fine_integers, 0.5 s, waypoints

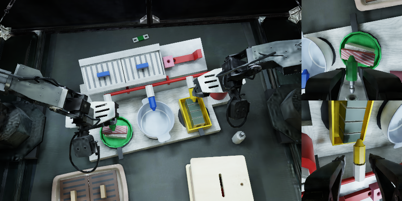R 52 -136 127, 9 38 -92, -30 89 34, 36. L -20 138 104, 3 -36 -93, 0 93 -36, 21. Camera -283 18 805, 42 0 -91, -5 -100 -2
5174,-13628,12716,-4165,29126,5633,3565,-2033,13776,10446,-148,30628,-5705,2071

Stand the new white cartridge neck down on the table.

3000,-16298,14344,-6380,31084,3531,5234,-189,14251,9498,-837,30557,-5298,0
